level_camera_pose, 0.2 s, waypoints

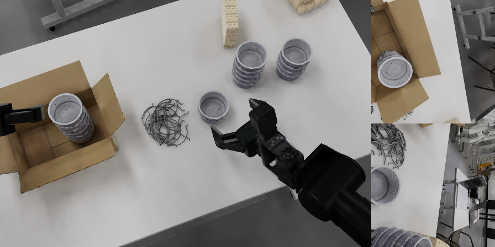R 100 1003 404, -55 42 72, 80 0 60, 105. L -330 862 352, 26 82 51, 96 -26 -6, 107. Camera 1105, 0 94 35, 100 0 0
R525751351445542572580500560105 L417716338526582551596474494107

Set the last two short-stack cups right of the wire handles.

done
